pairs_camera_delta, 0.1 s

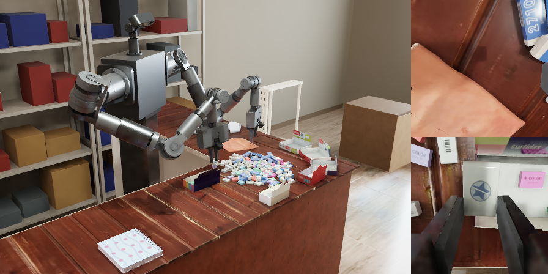R 39 101 1929, 5 95 29, -75 23 -62, 20. L 253 0 2270, 0 94 33, -35 31 -89, 80. Camera 858, 0 -94 -34

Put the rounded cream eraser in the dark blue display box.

R: position x=-50 y=+34 z=+1 rotation rx=+0.2 ry=+0.8 rz=+0.8 grip=-4 | L: position x=+0 y=-1 z=-2
